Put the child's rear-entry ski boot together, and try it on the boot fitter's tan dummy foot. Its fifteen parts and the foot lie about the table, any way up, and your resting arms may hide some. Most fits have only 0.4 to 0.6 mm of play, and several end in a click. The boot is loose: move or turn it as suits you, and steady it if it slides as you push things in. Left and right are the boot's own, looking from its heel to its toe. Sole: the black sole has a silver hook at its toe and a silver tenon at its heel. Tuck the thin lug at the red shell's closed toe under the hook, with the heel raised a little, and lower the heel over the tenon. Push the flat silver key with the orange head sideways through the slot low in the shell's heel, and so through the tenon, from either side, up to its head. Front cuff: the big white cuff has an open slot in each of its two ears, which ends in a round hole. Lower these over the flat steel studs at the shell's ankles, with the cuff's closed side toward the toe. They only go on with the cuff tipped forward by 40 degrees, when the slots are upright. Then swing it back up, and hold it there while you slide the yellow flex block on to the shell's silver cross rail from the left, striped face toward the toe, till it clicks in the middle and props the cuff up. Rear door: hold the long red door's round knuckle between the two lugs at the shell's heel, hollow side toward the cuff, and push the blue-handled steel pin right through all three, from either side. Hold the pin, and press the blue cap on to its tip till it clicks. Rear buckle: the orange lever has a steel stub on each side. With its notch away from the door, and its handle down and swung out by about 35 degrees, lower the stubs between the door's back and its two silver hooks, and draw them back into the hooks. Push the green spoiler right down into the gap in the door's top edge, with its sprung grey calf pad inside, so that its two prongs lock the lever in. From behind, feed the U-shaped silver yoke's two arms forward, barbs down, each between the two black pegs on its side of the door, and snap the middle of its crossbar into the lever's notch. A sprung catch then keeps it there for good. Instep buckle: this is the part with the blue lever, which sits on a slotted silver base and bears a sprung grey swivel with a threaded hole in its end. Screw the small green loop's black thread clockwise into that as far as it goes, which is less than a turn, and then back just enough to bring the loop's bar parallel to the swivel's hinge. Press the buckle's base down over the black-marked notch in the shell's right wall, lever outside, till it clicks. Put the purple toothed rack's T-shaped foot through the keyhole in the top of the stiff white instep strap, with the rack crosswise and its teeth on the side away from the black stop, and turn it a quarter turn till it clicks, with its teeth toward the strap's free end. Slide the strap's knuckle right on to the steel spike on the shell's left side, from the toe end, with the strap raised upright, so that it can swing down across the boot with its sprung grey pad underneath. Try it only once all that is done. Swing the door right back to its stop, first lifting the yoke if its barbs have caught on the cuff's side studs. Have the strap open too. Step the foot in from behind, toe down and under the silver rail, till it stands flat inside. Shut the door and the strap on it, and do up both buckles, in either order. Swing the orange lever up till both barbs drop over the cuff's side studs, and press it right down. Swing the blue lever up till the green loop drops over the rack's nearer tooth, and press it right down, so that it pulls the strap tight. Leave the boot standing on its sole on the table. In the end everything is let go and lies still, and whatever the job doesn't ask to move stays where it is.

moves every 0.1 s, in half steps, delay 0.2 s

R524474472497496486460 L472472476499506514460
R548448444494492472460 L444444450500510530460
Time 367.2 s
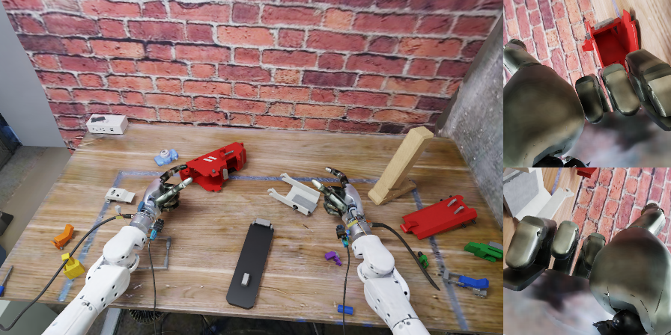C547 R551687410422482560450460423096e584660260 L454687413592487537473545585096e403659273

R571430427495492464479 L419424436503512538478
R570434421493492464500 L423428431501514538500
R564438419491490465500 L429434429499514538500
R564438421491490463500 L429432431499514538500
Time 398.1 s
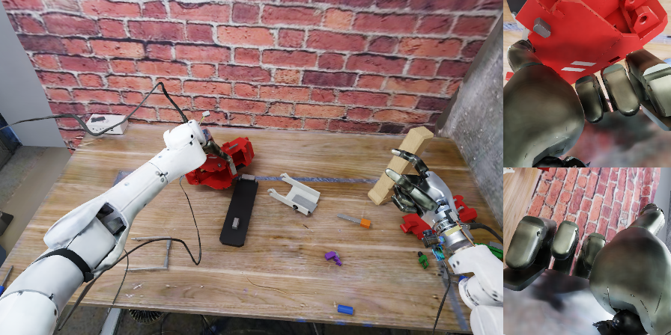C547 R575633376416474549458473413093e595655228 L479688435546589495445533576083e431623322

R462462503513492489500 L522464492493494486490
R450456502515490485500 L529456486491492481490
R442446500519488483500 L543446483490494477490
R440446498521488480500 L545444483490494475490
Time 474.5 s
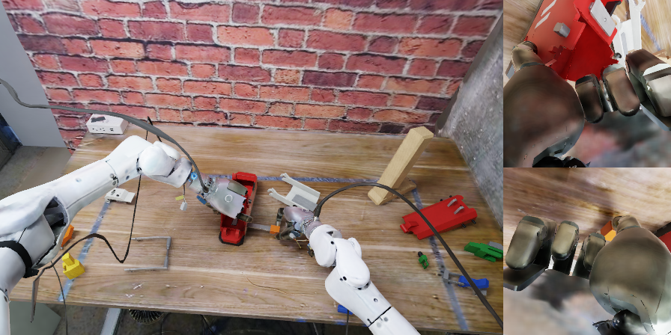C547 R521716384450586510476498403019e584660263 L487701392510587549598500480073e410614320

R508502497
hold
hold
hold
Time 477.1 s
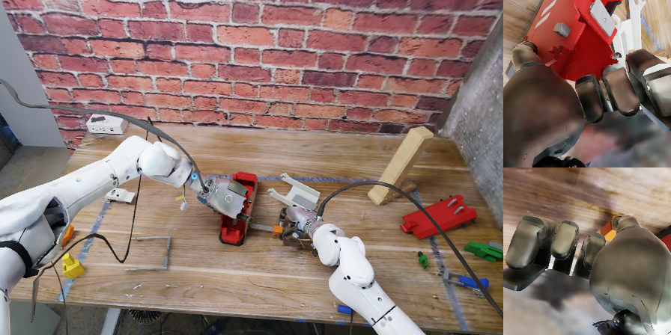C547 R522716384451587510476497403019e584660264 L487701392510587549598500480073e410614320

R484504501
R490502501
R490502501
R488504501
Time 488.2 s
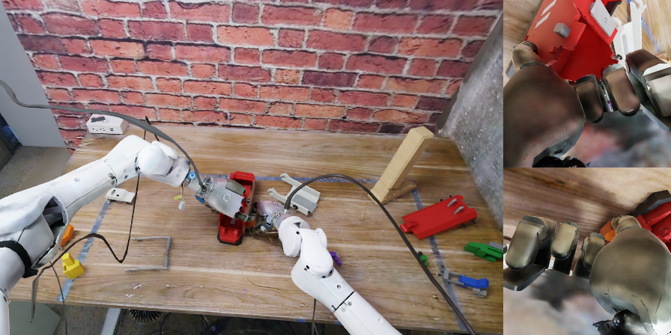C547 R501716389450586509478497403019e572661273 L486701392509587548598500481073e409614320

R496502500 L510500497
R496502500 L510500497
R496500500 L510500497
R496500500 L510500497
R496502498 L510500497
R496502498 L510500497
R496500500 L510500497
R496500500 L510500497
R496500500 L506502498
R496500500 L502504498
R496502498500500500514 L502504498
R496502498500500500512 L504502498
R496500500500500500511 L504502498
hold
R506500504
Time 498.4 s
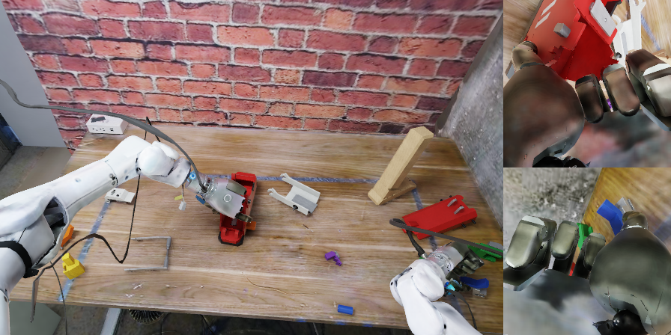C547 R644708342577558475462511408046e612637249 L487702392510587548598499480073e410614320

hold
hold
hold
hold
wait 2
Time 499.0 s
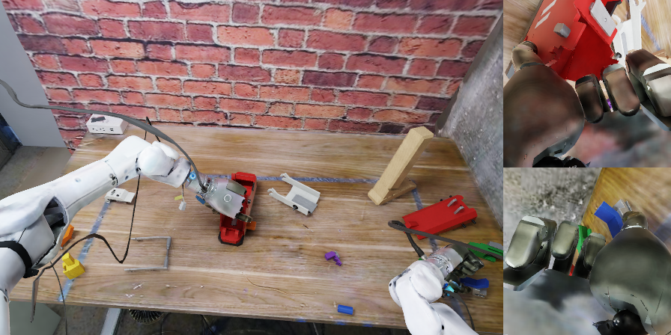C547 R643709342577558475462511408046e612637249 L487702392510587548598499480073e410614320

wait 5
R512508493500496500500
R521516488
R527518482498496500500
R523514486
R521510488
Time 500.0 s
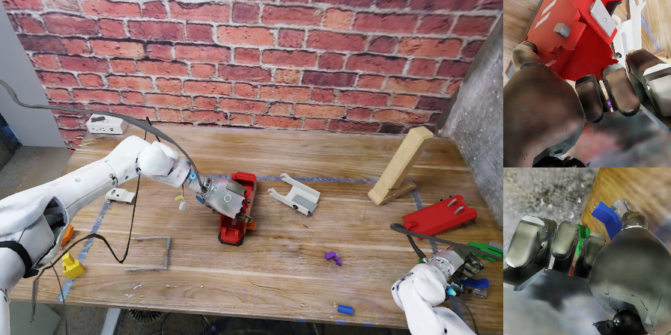C547 R645712341577559477464510407046e612637248 L487702392510587548598499480073e410614320

R519508491
R518508493
R516508493
R516508493500498500500
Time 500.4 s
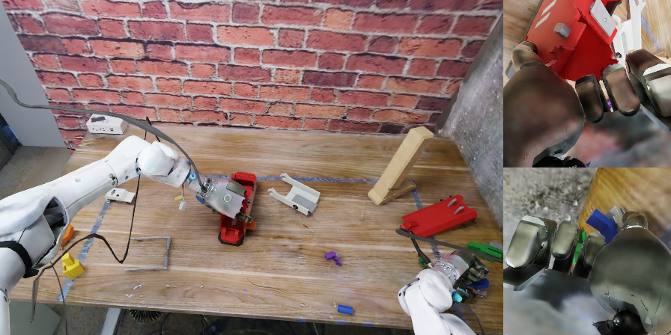C547 R648714340578559477465510407046e613636247 L487702392510587548598499480073e410614320

R512506493500498500487
R510502495500500498487e497506490
R506500498500500498460e495508492
R502504496500500500467
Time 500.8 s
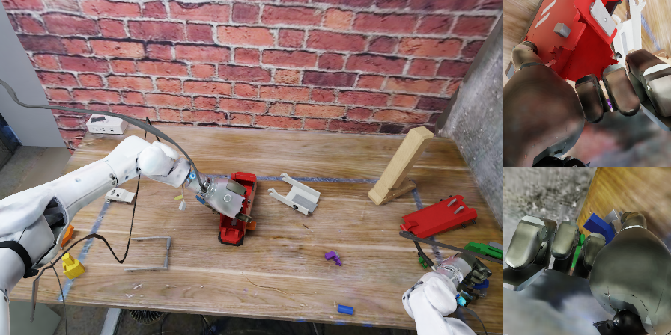C547 R651714340578558478465511407035e613636246 L487702392510587548598499480073e410614320

R500504496500500502477
R500504496500500502477
R500504496500502500477
R500504496
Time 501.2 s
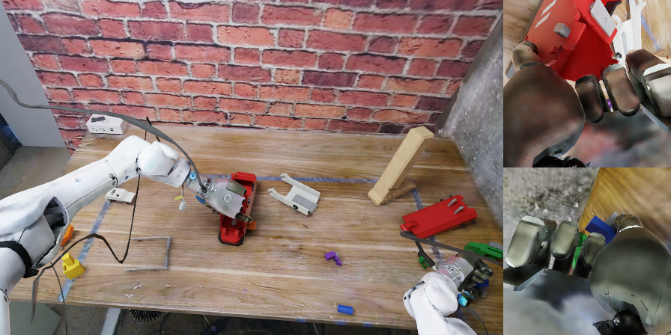C547 R651714340578558478465511407026e612637246 L487702392510587548598499480073e410614320

R500506496
R500504496
R498504496
R498504496
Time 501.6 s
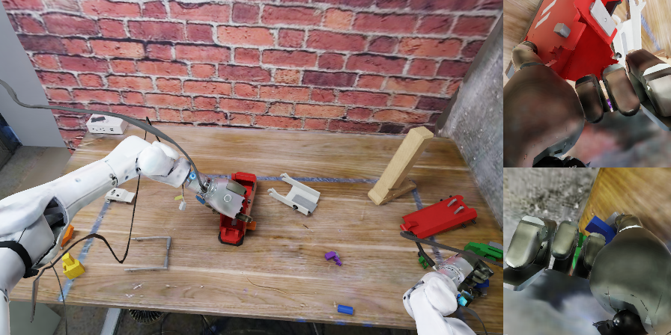C547 R651714340578558478465512407026e613635246 L487702392510587548598499480073e410614320

R498504496
R498504496
R500504496
R500504496
R500504498
R500504498
R498504498
R498504498
R484464505500498506490
R469424512503498512490
R456420531507496516490
R449440542511496519490
R441462538510496521490
R462470529509496511490e498504494
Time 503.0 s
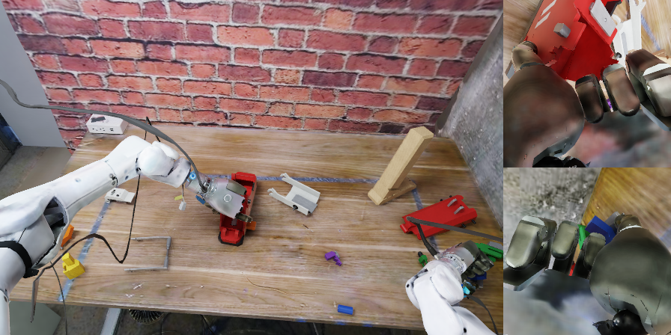C547 R640704343569570480464509407026e616630245 L487702392510587548598499480073e410614320

R462470531509498513490e496510494
R448478528508498522490
R437472537510496523490
R460472529509498513490
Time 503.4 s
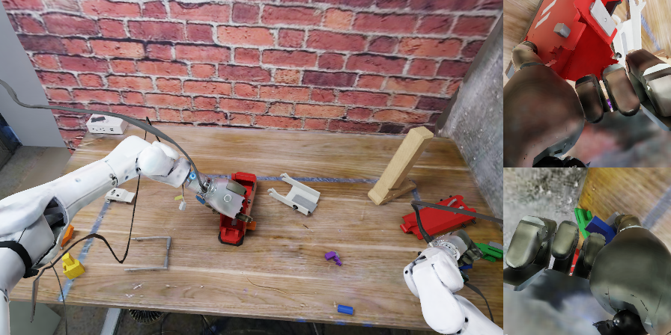C547 R632701347562577483464509407026e616630245 L487702392510587548598499480073e410614320

R458474529509498513490
R448472534509498519490
R437466543512498523490
R460470533509498513490e492516505
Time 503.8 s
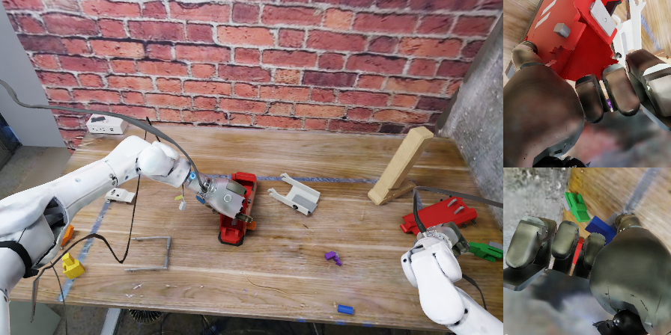C547 R623697352552585488464508407026e616631246 L487702392510587548598499480073e410614320

R458472531509498515490
R448472534509498519490
R437468539512498523490
R458472531509498515490
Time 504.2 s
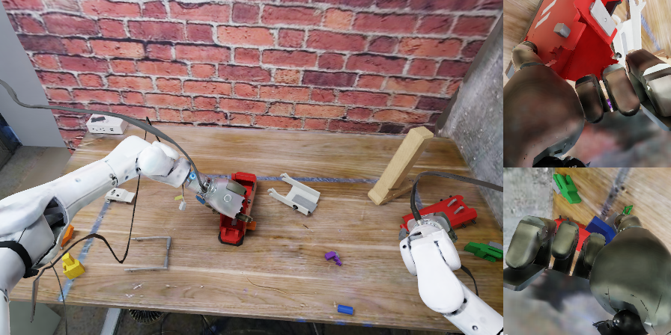C547 R613693357541591492464508407026e614633248 L487702392510587548598499480073e410614320

R460472531509498515490
R448470534509498519490
R437464543512498523490e496502522
R458472531509498515490e501494518
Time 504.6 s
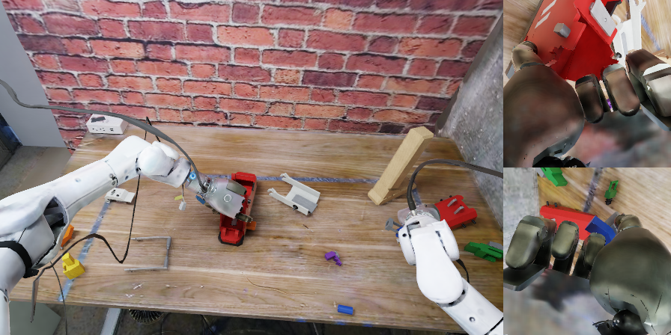C547 R602689363527596498464508407026e613635250 L487702392510587548598499480073e410614320

R462470531511498513490
R452470534511498517490
R437466541512498523490
R458472531509498515490
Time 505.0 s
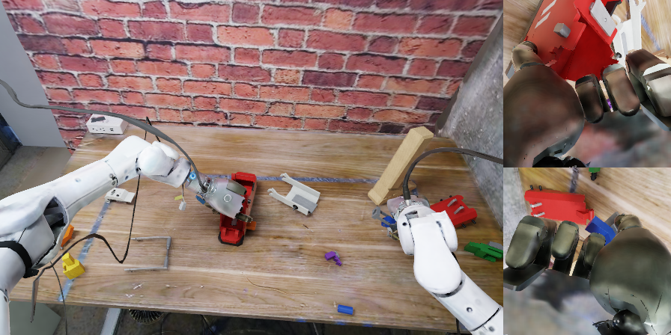C547 R592685369515599503464508407026e611637254 L487702392510587548598499480073e410614320

R458474531509498515490e495500518
R446478534509498519490e493504521
R437474541512498521490
R458480529509498515490
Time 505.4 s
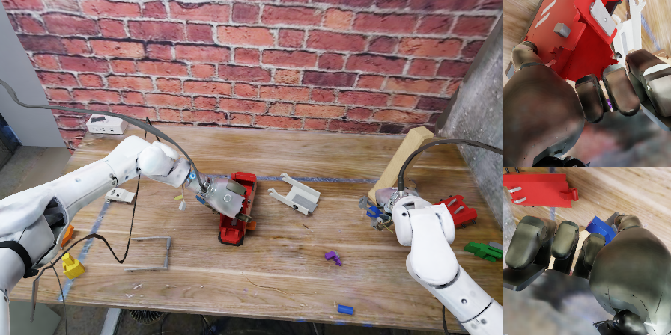C547 R584683373504600507464508407026e609639256 L487702392510587548598499480073e410614320

R458490529507500518490
R450498534510500521490
R435500539512498525490
R458500525507498516490
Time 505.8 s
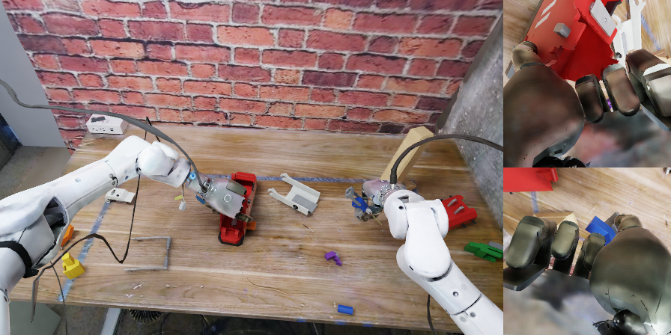C547 R573681379491599513464509407026e606643259 L487702392510587548598499480073e410614320

R460502525505500516490
R448504534509500519490
R435506537510498525490
R458506523505498516490
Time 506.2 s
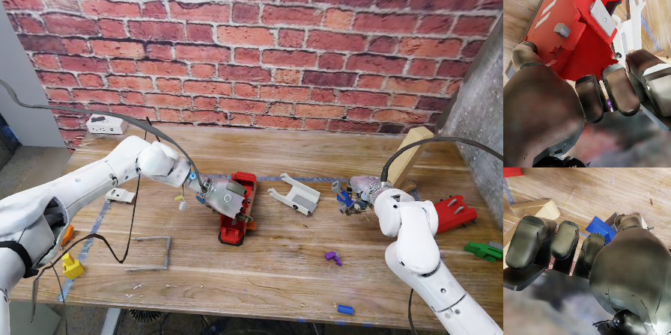C547 R562682385476595518464509407026e600649261 L487702392510587548598499480073e410614320

R460506523507498516490
R448504534509498519490
R434510535510498525490
R460508523505500516490
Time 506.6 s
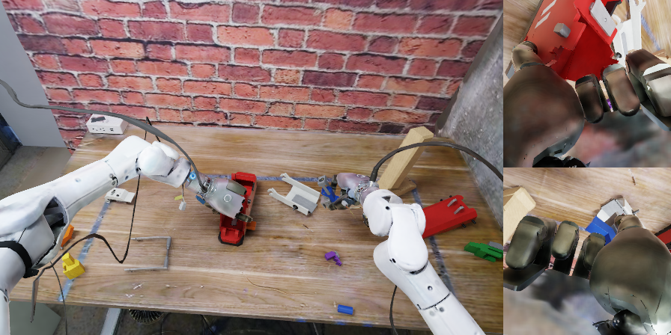C547 R552684391464591522465509407026e595653262 L487702392510587548598499480073e410614320

R460506523505500516490
R448506530508500522490
R435508537510498525490
R460506525507498516490e481510509
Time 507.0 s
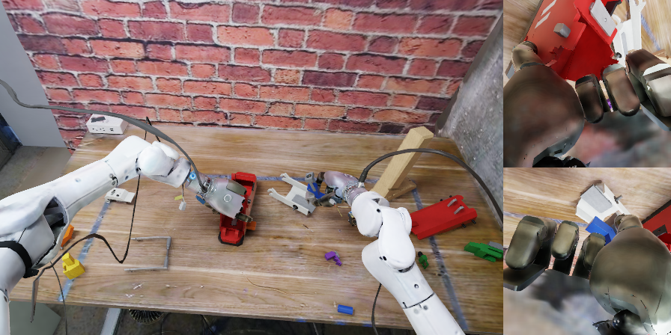C547 R543686395454585525464508407026e589657263 L487702392510587548598499480073e410614320

R460506523505500516490
R450504534509500519490
R435508537510498523490
R458508523505498516490
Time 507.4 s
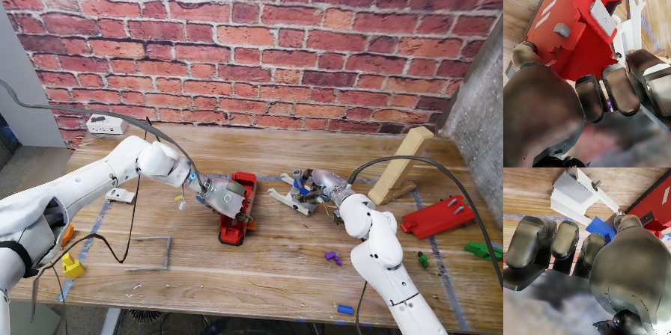C547 R533687400443577529464509407026e584660265 L487702392510587548598499480073e410614320

R460504525505500516490
R450502534509500519490
R440506534510498523490
R458506525505498516490
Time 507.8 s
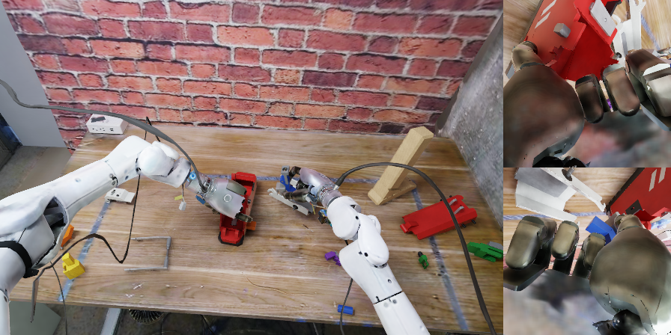C547 R523689405434568532465509407026e577662267 L487702392510587548598499480073e410614320

R470504522503500512490
R470498522505500514490
R469500520505500514490
R475502518505500510490
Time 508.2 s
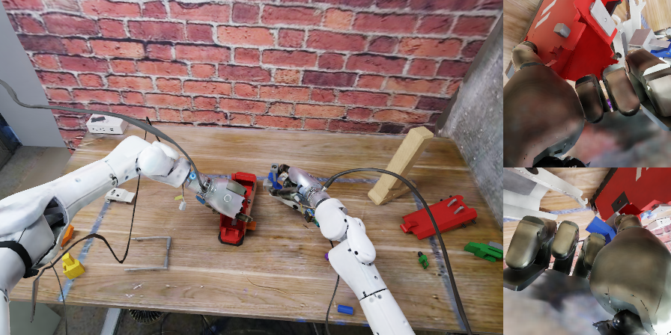C547 R514691409426559533465508407026e571663270 L487702392510587548598499480073e410614320

R481500515505500508490
R485496513504500506490
R489496511502500506490
R489496511502500506490
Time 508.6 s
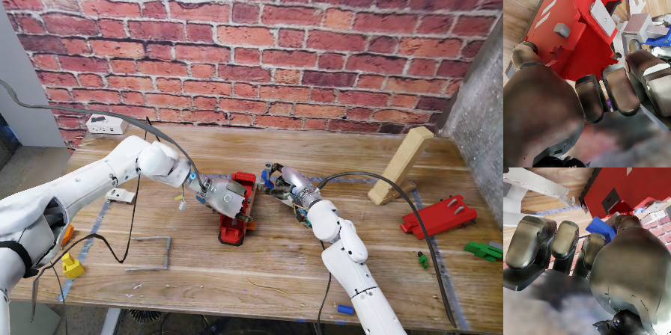C547 R511692411423555533465508407026e568663272 L487702392510587548598499480073e410614320

R489496513502500506490
R489496513502500506490
R495494508
R498494506
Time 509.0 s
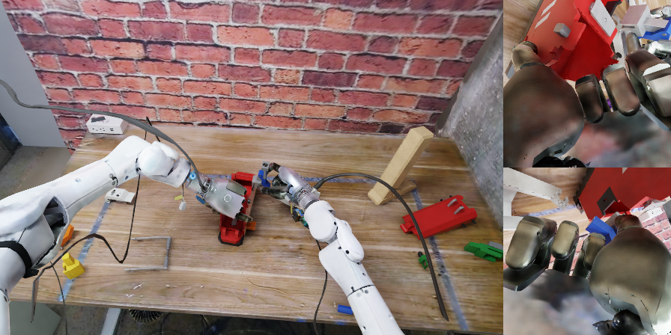C547 R508693413421551533465507406026e567663273 L487702392510587548598499480073e410614320

R502494504
R502494504
R502494504
R502494504
R502494504
R502494504
R502494504
R502496502
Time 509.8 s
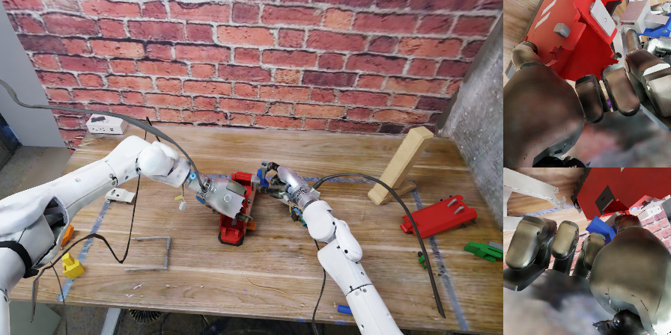C547 R508692413421551534465507407026e566662274 L487702392510587548598499480073e410614320

hold
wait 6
R498506500
R498512500500502500490
R498518500500504502490
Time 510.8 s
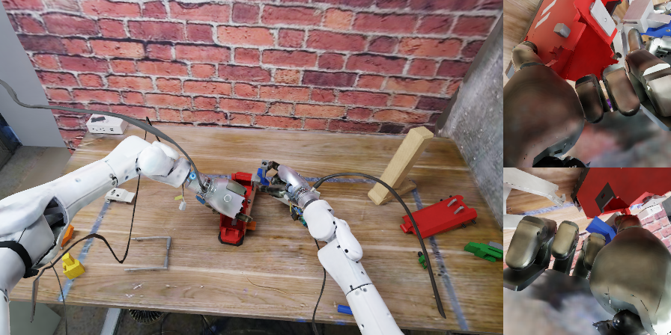C547 R508692414421551534465508407026e566662274 L487702392510587548598499480073e410614320

R494520498
R494524494
R494518496
R496510498
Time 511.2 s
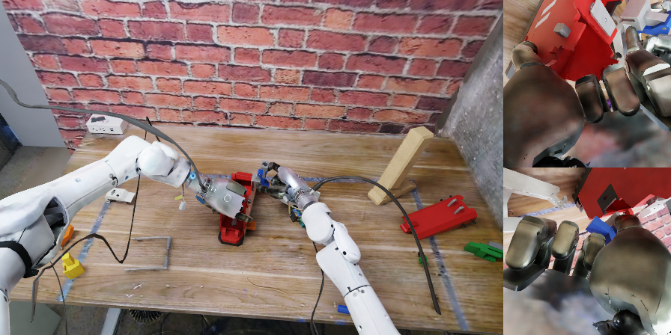C547 R508694414421549536463508407026e565663274 L487702392510587548598499480073e410614320

R496506498
R498504498
hold
hold
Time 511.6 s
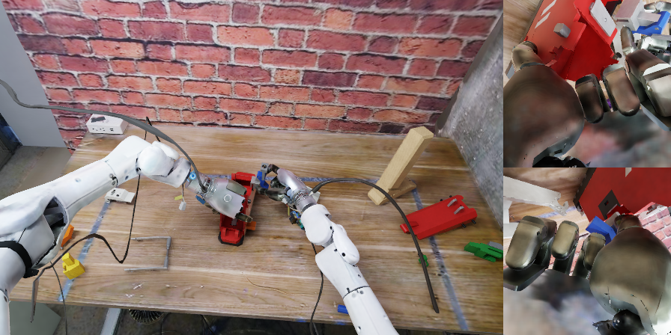C547 R507696414421550536463508407026e565663274 L487702392510587548598499480073e410614320

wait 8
R500508500498502502490
R500516500
R500522498
R500522498
R498522500
R498522500
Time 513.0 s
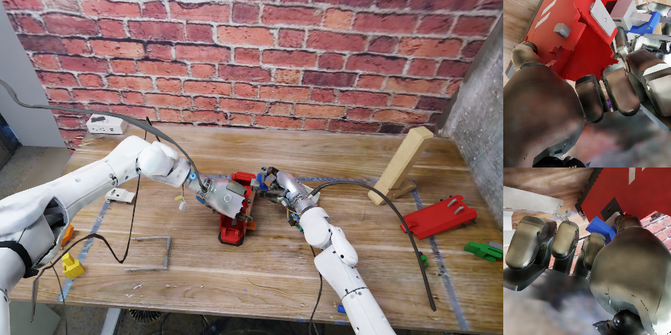C547 R507700413421550536462507408026e564663274 L487702392510587548598499480073e410614320

R500518502
R500518500
R498514502
R498514502
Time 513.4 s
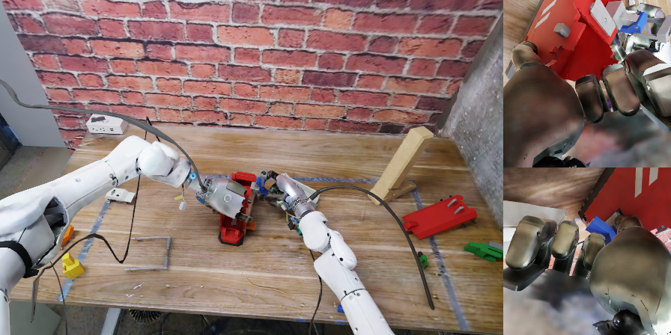C547 R507703413421549536462507408026e563663275 L487702392510587548598499480073e410614320

R498514500
R498514500
R500514498
R500512498
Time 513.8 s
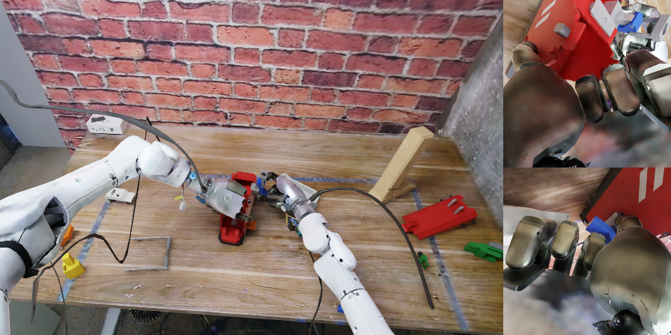C547 R507704414421549537462508408026e563662275 L487702392510587549598499481073e410614320

R500512496
R500512496
R500512496
R500512496
R500512496
R500512496
R500512496
R500512496
R500512496
R500512496
R500512496
R500508498
R500502500
R500502500496500498514
R500504498498500498511
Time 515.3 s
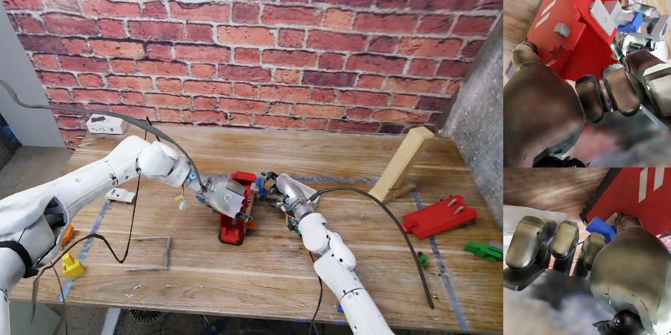C547 R507704414421549536462507408026e563662276 L487702392510587549598499481073e410614320

R500504498498500500511
hold
hold
hold
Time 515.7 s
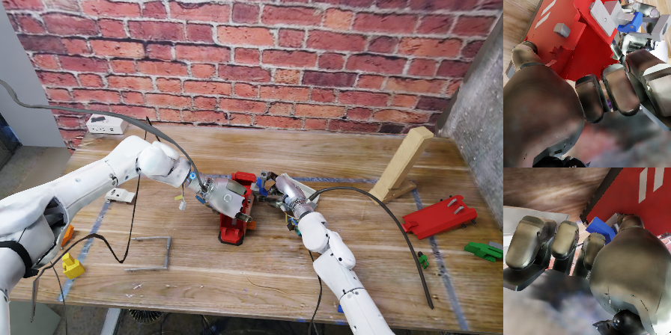C547 R507704414421549536462507408031e563662276 L487702392510587549598499480073e410614320

R504500500500500500515
R506498498500500500515
R506500498500500500508
R506502500
R508502499
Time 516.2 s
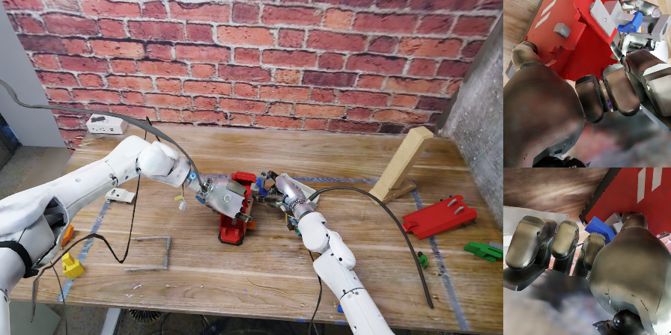C547 R507704414420549536463507407045e563662276 L487702392510587549598499480073e410614320

R508502499
R506502500
R504502500
R504502500
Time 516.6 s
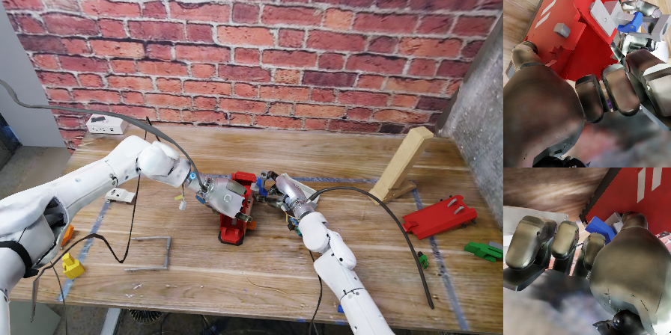C547 R507704414421549536463507407045e564662275 L487702392510587549598499480073e410614320

R504502500
R504502500
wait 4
R523484490
R545466479498502500500
R562458475500506498500
R543472481
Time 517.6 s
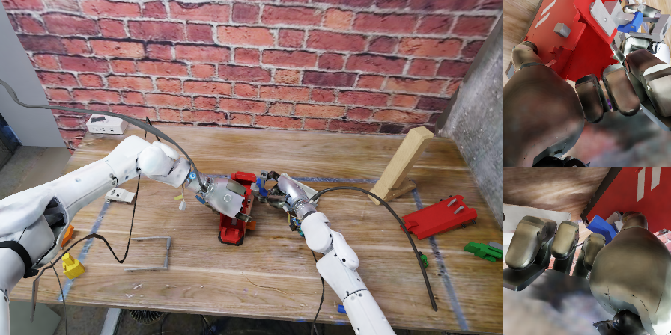C547 R511701412421549535462506408045e566663273 L487702392510587549598499480073e410614320

R539474479498506498482
R544466473496512498482
R554452472498514500492
R534470477500508500500
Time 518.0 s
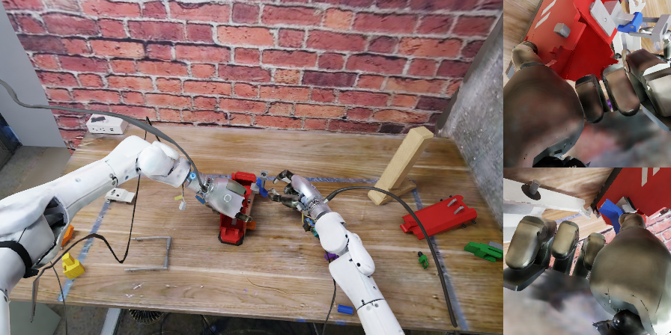C547 R522693407424551540456505410028e570665264 L487702392510587549598499480073e410614320

R542486475498512498500 L500502500500500500519
R554492470496516498500 L500502500500500500519
R565488463496518498500 L500500500500500500516
R542494475496512498500 L502494506
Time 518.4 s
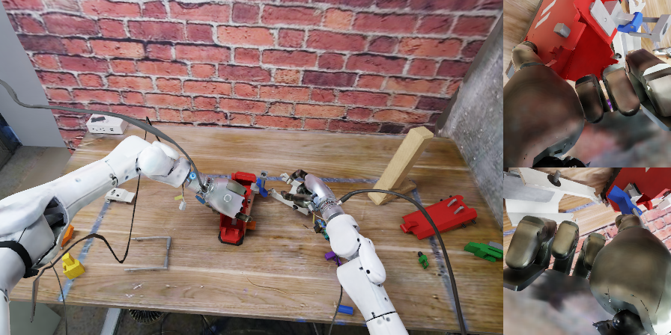C547 R530690403427552545449504414028e572666258 L486703391510587548598500480083e410614320

R542500473496512498500 L505486512
R554504470496516498500 L505486514
R567506463496520498500 L503486514
R544506475498512498500 L503486514
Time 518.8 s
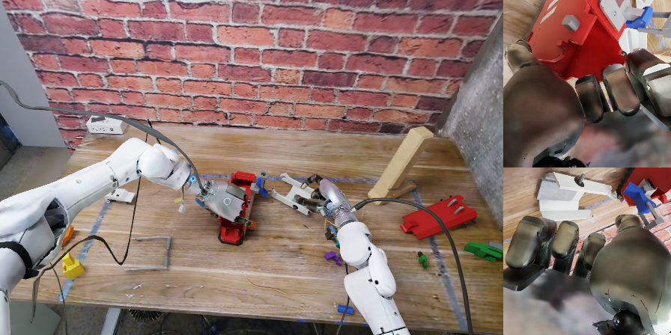C547 R540689398433554551441502420028e574667251 L486704390509588547598500480085e409615320

R544506475498512498500e512498471 L503486512514500497500
R558506470496516498500 L503486512524500494500
R569506463496520496500 L502488506525498492500
R544504475498512498500 L500488506518498495500
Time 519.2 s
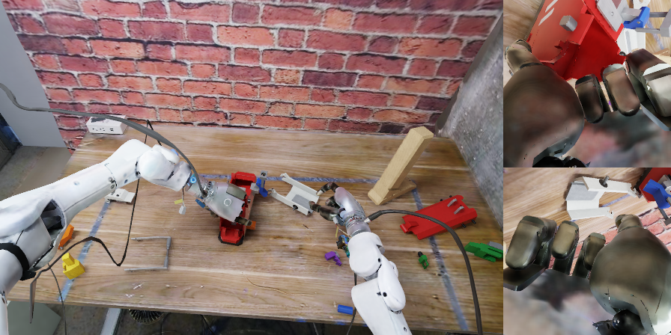C547 R551690393439556556433501426028e575668244 L486703391510584553598501480085e406616318

R542506475496512498500 L502488506518500495500
R554506470496516498500 L503482512523500492500
R568504465496520498500 L501486508525498492500
R544504477498514500500 L500490504516498495500
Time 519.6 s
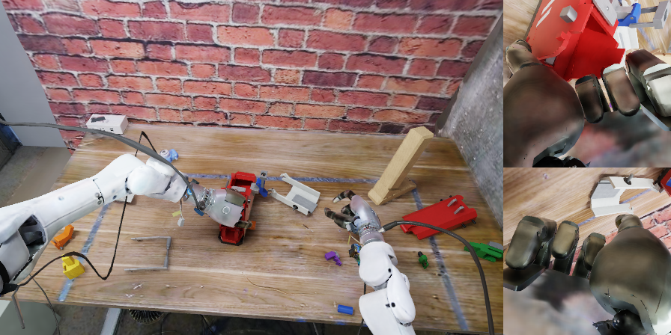C547 R561691387446558561425500433028e575668239 L487703390513576564598501479085e399618313

R544504477498514498500 L502488504516500495500
R554504470496516498500 L501482512524500494500
R566506465496520498500 L499484508527498492500
R544504477498512500500 L500488504518498493500
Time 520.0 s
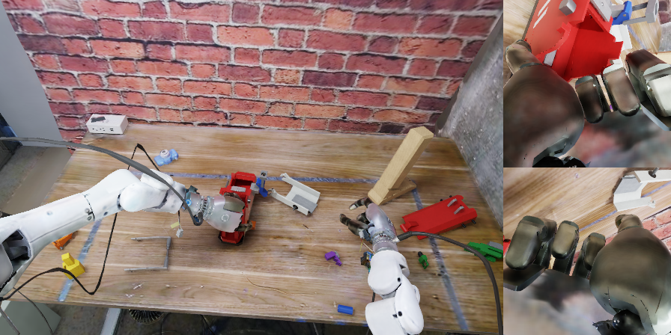C547 R572692382453560565419500442028e575667234 L487703390514567573598501479085e394620308

R542504475496512500500 L500490504516500495500
R554504470496516498500 L499486510522500494500
R566506465496520498500 L498488506525498492500
R544506477498514500500 L498494502516498495500
